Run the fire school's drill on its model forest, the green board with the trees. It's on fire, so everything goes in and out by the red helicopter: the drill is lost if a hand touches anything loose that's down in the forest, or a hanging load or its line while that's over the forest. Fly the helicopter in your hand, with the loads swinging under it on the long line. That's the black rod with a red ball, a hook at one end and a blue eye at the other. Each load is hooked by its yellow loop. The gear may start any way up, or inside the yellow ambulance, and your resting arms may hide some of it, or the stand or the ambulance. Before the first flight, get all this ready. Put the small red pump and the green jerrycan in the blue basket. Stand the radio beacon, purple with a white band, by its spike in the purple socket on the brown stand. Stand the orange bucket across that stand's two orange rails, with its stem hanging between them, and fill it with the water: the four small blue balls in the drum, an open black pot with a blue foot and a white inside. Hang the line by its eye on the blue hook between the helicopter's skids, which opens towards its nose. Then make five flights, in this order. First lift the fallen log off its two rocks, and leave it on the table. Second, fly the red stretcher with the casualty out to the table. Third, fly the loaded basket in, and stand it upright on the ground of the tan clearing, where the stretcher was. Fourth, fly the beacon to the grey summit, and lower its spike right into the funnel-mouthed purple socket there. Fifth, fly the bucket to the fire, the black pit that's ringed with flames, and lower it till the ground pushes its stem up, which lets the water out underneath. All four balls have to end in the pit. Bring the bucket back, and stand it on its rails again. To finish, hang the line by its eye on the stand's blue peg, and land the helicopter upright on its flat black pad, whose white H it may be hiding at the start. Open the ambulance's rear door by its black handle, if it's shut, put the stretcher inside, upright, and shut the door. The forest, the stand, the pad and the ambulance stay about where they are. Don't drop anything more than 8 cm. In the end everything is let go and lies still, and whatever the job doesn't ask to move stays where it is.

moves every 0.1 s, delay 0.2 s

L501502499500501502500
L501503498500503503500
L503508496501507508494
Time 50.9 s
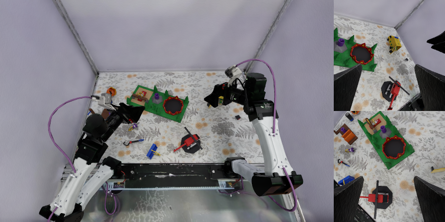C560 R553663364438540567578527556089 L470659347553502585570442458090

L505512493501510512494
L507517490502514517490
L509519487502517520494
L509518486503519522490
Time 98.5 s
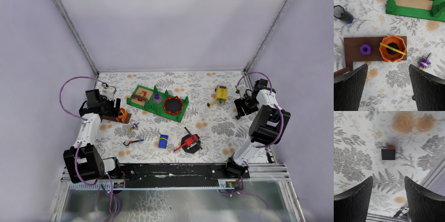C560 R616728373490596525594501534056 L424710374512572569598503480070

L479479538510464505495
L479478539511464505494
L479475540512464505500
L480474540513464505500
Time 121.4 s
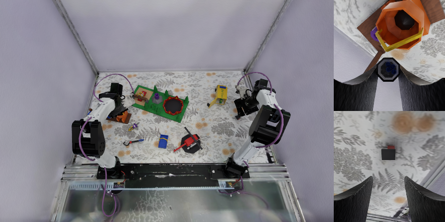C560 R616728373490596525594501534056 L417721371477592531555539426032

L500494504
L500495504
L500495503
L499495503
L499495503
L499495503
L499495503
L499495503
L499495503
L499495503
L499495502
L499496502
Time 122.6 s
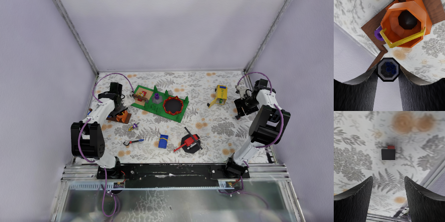C560 R616728373490596525594501534056 L417720372477591534554541427032

L499497502
L499498502
L500498502
L500498502
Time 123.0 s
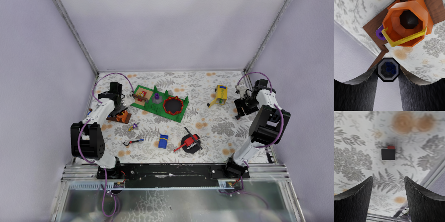C560 R616728373490596525594501534056 L417719372476591534554542427032

L500498502
L499498502
L499498501
L499498502
L499498501
L500500501500500501490
L500502501
L500504501498499505490
L500506500497499509490
L500507500494499514490
L498508499491498518490
L496507499490496521490
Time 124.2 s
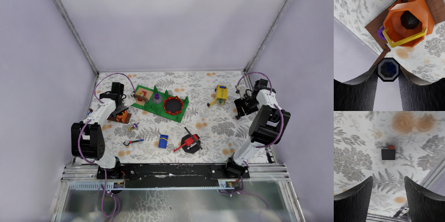C560 R616728373490596525594501534056 L418719373471589535550545426032

L494503498490496522490
L493499497490495523490
L491498495490495524490
L491498494490495524490
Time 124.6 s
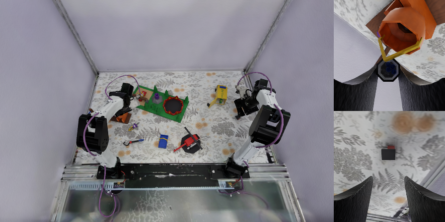C560 R616728373490596525594501534056 L419720374456585528541547422032

L491498493490496524490
L492496493490496523490
L492495493491496521490
L492494494491497519490
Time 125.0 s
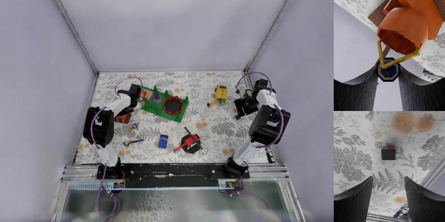C560 R616728373490596525594501534056 L419721374440577522532548419032

L492493493491497519490
L493493494491497519490
L494494494491497519490
L494494493491498519490
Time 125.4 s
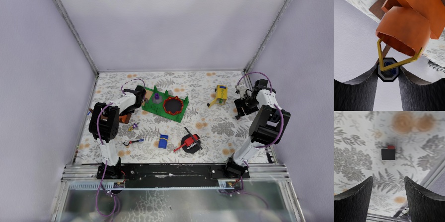C560 R616728373490596525594501534056 L419720375430569518527549417032

L494493493491498519490
L494492494491498518490
L495492495491498518490
L494492494492499516490
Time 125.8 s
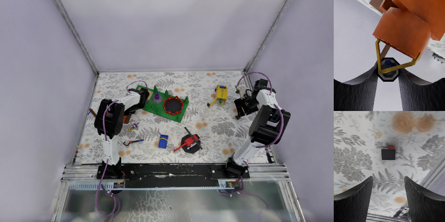C560 R616728373490596525594501534056 L419719375421560514521547415032

L495493494492499514490
L495493494493500511490
L495493495494500509490
L495494496495500508490
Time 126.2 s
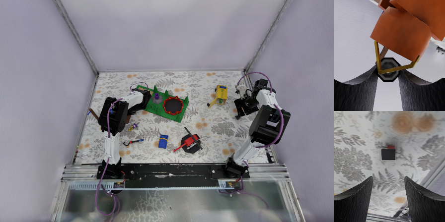C560 R616728373490596525594501534056 L419719374417554511518546413032

L495495496495500507490
L495496496495500507490
L495496496494500507490
L496496496494500507490
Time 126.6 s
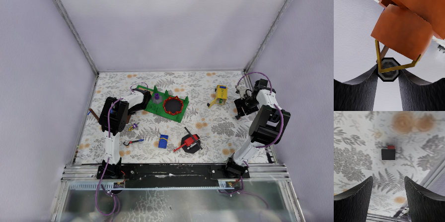C560 R616728373490596525594501534056 L419718374416553512518547413032

L496497495494500507490
L496497496494500506490
L496497496494500506490
L496497496494500506490
L496497496494500506490
L496497496494500506490
L496497496494500506490
L496497496495500506490
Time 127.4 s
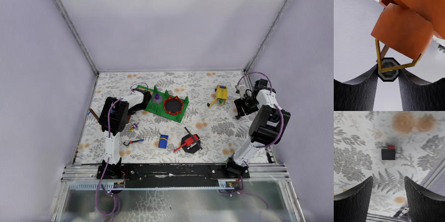C560 R616728373490596525594501534056 L419718374416552511517547413032

L497497497497500504490
L498497498498500503490
L499497499
L499498499
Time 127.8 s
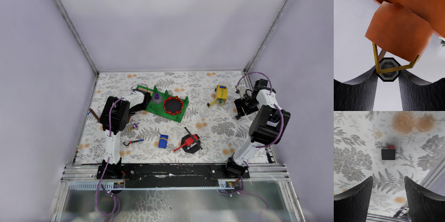C560 R616728373490596525594501534056 L418718374414549510515544412032

hold
hold
hold
L497497498
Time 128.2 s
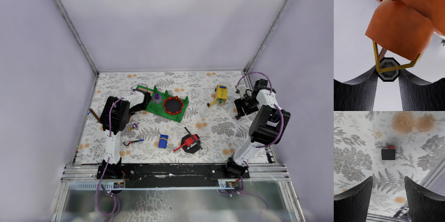C560 R616728373490596525594501534056 L418717373413549510515544412032

L495495497
L491487496500499500490
L488480495501499500490
L484470495505497499490
L480462496509495499490
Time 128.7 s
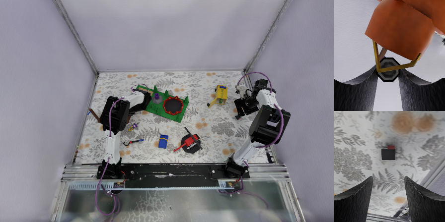C560 R616728373490596525594501534056 L418717373413548509515544411032

L477459498515491499490
L477460501519489498490
L477462503523487498490
L477463501525487498490
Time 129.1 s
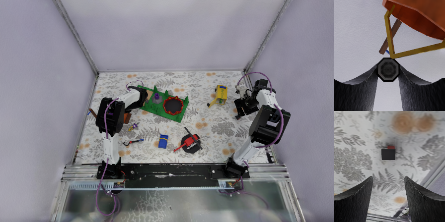C560 R616728373490596525594501534056 L413708373413548508521552417032

L477463501527486498490
L477463501528486498490
L477462502528485498490
L477463501528485498490
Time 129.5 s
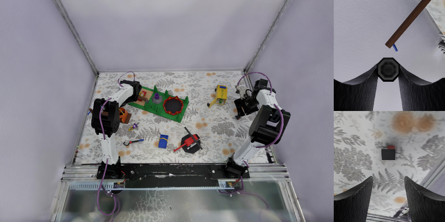C560 R616728373490596525594501534056 L407700375412548507531567433032

L477464502528485498490
L477466502528486498490
L478469506529486498490
L479472509529486498490
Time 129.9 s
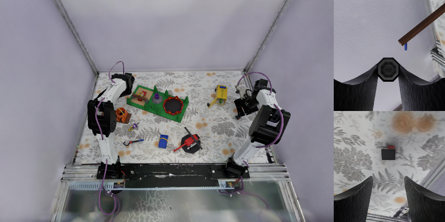C560 R616728373490596525594501534056 L402694376412548506540579453032

L480476514530485498490
L481483519529485498490
L481493524527485498490
L482502527525485498490
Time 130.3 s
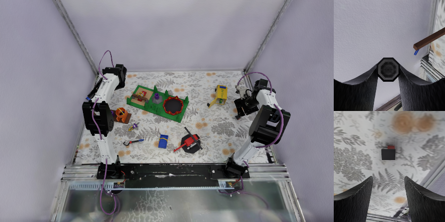C560 R616728373490596525594501534056 L396685380413548507547587485032

L484507526525485498490
L486508524526485498490
L491514520527484498490
L495518517527484498490
